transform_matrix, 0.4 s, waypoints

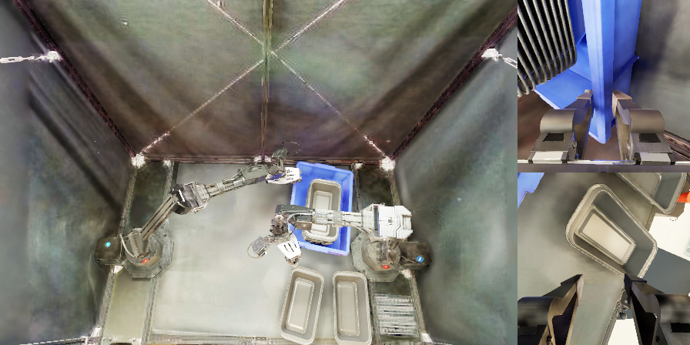R -55 -101 199, -49 -22 -84, -78 -32 54, 41. L 305 -147 77, 24 -63 -74, 16 77 -61, 16. Camera -237 15 1239, 44 0 -90, 2 -100 1
right matrix: 0.391 -0.779 -0.490 -0.055 -0.920 -0.321 -0.224 -0.101 0.017 0.538 -0.843 0.199; gripper: 0.041
left matrix: -0.957 0.165 0.237 0.305 -0.024 0.774 -0.633 -0.147 -0.288 -0.611 -0.737 0.077; gripper: 0.016

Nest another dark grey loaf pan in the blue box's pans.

right matrix: 0.823 -0.480 -0.305 -0.112 -0.569 -0.696 -0.439 -0.074 -0.002 0.535 -0.845 0.167; gripper: 0.042
left matrix: -0.957 0.165 0.237 0.305 -0.023 0.774 -0.633 -0.147 -0.288 -0.611 -0.737 0.077; gripper: 0.000
